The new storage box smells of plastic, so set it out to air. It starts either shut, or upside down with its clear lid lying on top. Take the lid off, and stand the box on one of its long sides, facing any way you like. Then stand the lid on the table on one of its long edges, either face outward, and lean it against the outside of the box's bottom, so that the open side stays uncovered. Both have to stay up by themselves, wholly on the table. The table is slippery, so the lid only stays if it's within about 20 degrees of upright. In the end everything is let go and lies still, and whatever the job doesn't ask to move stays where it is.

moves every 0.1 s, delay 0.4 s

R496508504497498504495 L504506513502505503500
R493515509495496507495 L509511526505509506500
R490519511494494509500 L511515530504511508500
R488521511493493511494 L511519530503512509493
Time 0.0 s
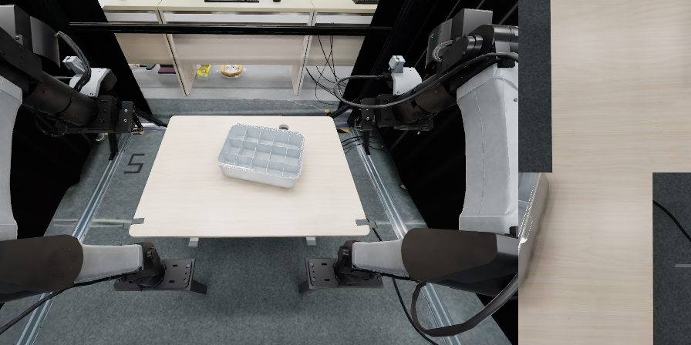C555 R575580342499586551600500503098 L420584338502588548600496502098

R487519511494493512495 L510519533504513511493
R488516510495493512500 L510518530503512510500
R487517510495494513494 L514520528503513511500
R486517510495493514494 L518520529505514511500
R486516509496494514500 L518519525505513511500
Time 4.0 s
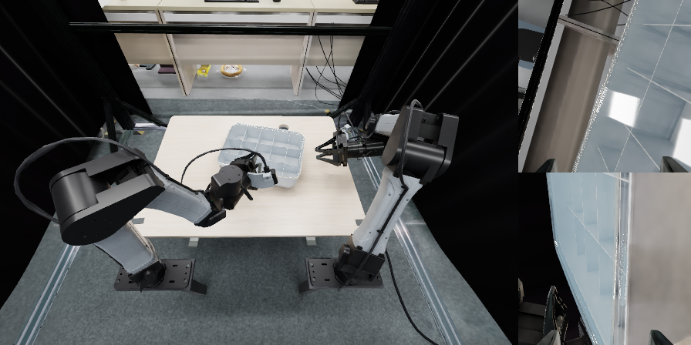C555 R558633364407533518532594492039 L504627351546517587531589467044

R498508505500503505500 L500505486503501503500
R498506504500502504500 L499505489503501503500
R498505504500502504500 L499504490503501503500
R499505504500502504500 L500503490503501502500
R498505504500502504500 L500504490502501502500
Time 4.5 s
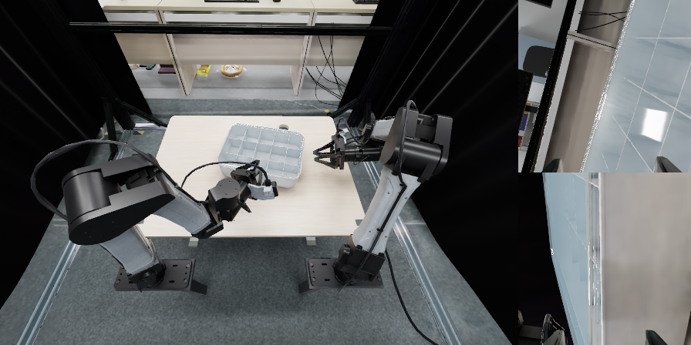C555 R558637365407530520529595494035 L505627344549511586527592472039

R499504504500502504500 L500504491
R499502504500502504500 L499504495
R499501504500502504500 L499503497
R499500504501502504500 L498502498
R499499504501502504500 L499502498
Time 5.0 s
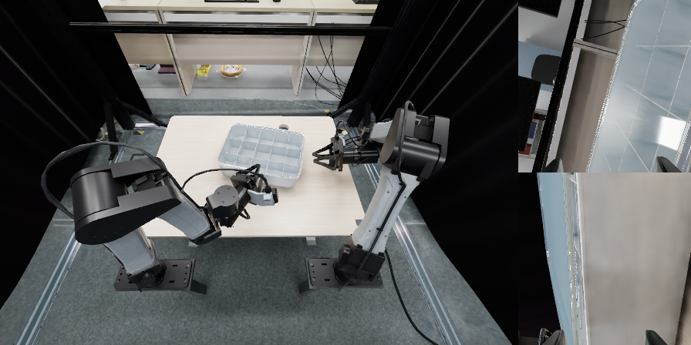C555 R558640365407530521529596494035 L506628341551509586526593475039

R499499504501502504500 L499502498
R499500504501502503500 L499502498
R499500503501501503500 L499502498
R499499502
R499499502
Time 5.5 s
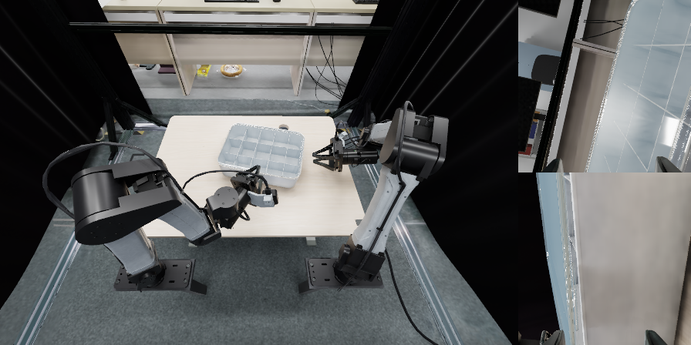C555 R558640366407529521528596493035 L506628340551509586525594475039

R500498501
R500497501
R500498501
R500498501
R500498501
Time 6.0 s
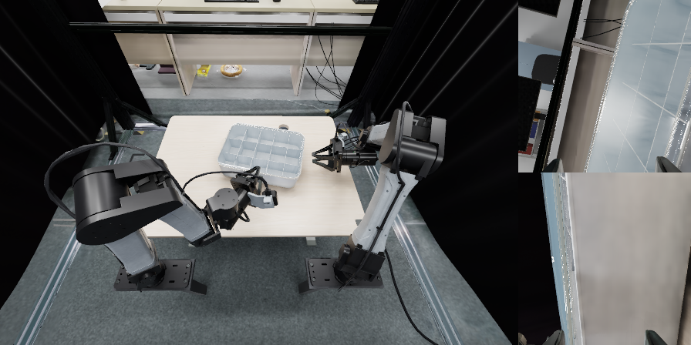C555 R558641366406526523525597493035 L505628339551509586525594476039

R500498501
R500498501
R492496504
R484494506
R478492505
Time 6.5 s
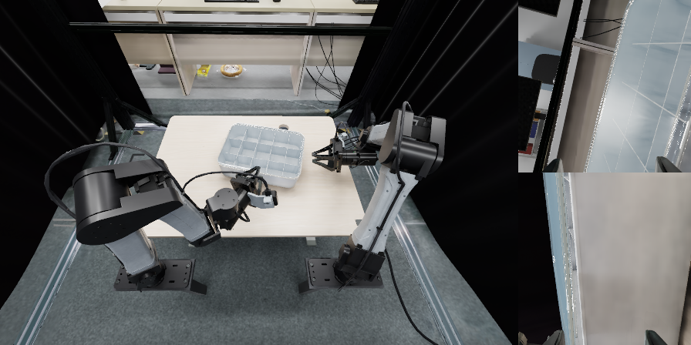C555 R558641366406526523525597494035 L505628339551509586525594476039

R476488500495501501500
R480486499494502502500
R484488498494502502500
R490490497494502502465
R494492495494502502465
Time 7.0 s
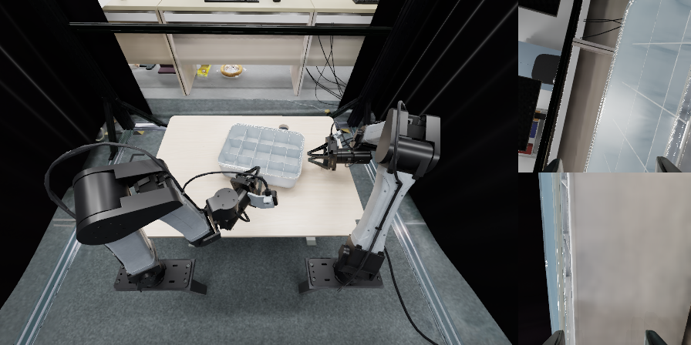C555 R553642369406527522527596499035 L505628339551509586525594476039

R497495495496501500488
R498500494497501498500
R498500495497500498500
R498499494497500498500
R498492496
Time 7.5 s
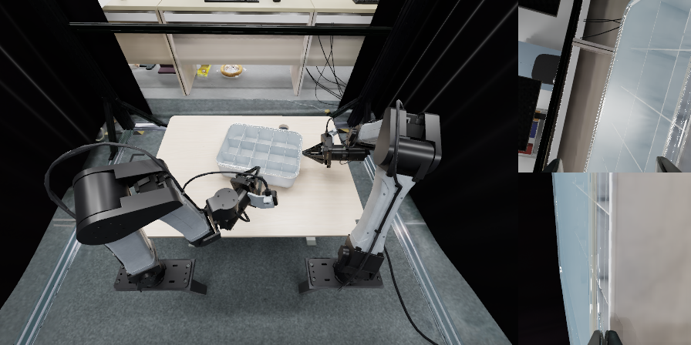C555 R549639370406524523524597496002 L505628339551509586525594476039

R498486497
R498481498
R498479500
R498473502501500499499
R497467504
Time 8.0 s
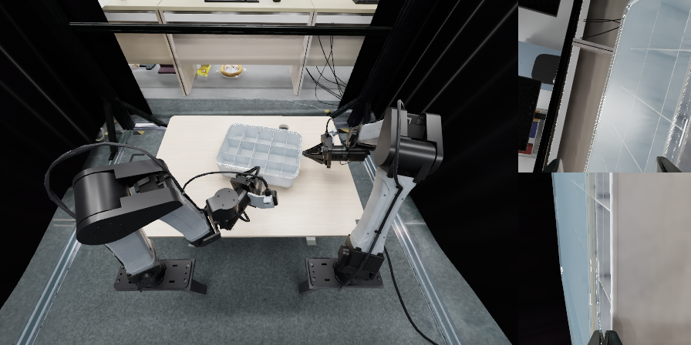C555 R549638369406525523525597494002 L505628339551509586525594476039

R496461506503500497499
R495457509504500496499
R494455510504500494499
R493455509503500494499
R495466508502500496499
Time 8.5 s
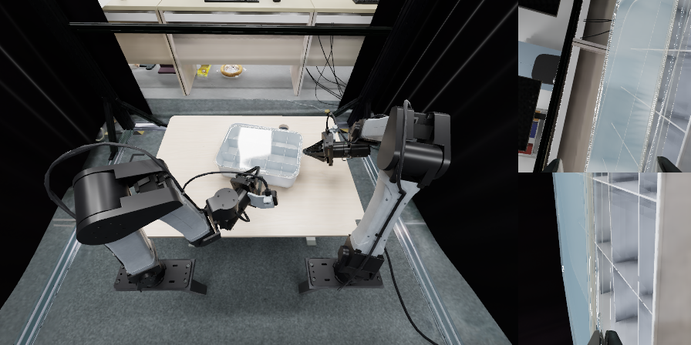C555 R548632367407531521529595489002 L505628339551509586525594476039

R497477507503500499499
R499486507503501501499
R500488506503500502499
R499488505503500502499
R500488506504500502499
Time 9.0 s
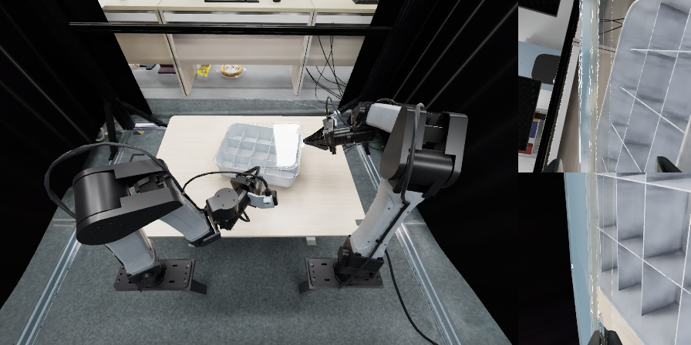C555 R546621368411540521538592489002 L505628339551509586525594476039

R499489505504500502499
R499490504503500502499
R499492502502500502499
R499493501
R499495500
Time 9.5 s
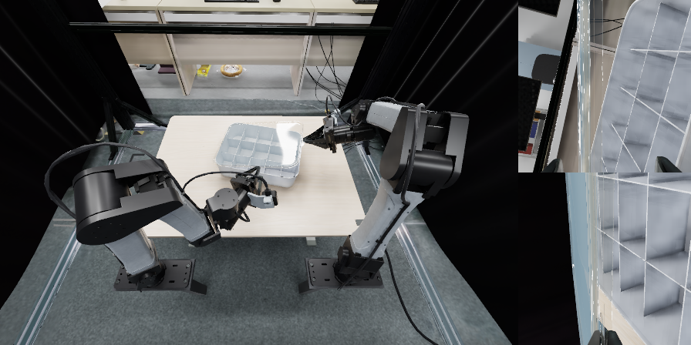C555 R546620369411540521539591488002 L505628339551509586525594476039

R499496500
R499498500
hold
hold
hold
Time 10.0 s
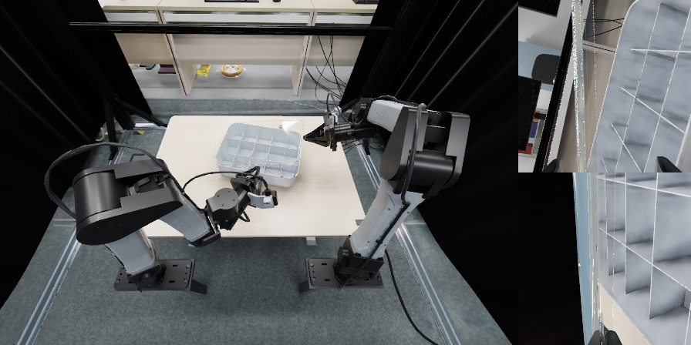C555 R546618370411539522538592490002 L505628339551509586525594476039

hold
L504498510502500500500
L507495520503499500500
L508495519503499500500
L509492522504499499500
L508494522504500499500
L508495523504499499500
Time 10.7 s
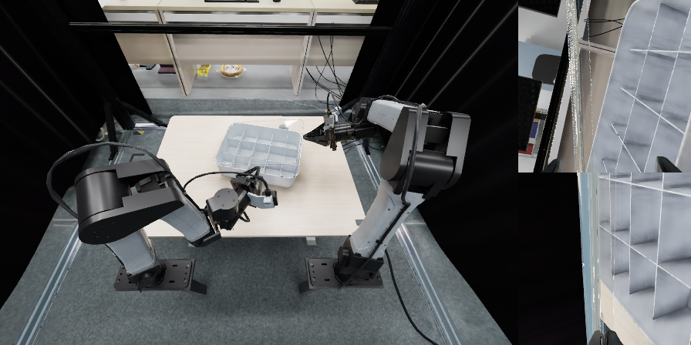C555 R545618370410538522537592490002 L506629340551509586524594476039

L506494517503500499500
L506494515503500499500
L505493515503500498500
L505494516503499498500
L505494516503499498500
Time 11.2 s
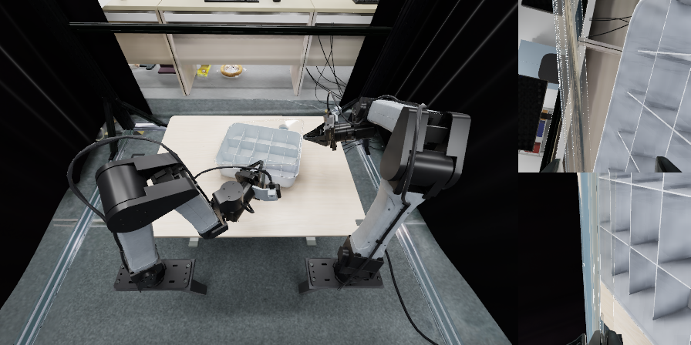C555 R545617370410538522537592490002 L508629346550507587524595479039

L505494516503499499500
L504494516
L503493514
L502494511
L502495509
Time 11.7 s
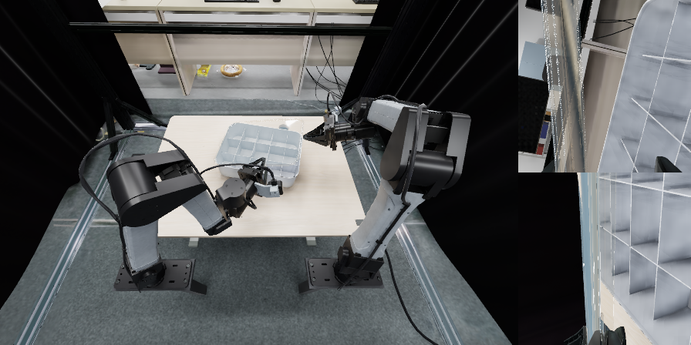C555 R545617370410538522537592490002 L510629350550505587525595480039

L501496508501499499461
L501496508501499499461
L501498507501500500486
L501501505500500501493
L501501505500500501493
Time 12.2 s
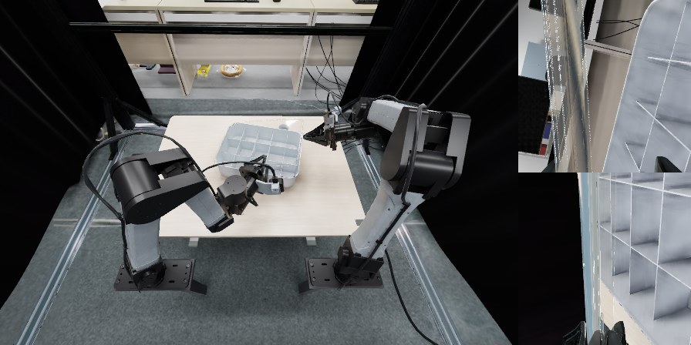C555 R545617370410538522537592491002 L511628352549503587526595482027

L501501504500500501493
R498501498 L500501503
R498500498 L499500502
R497500498 L499500502
R497500498 L499500502
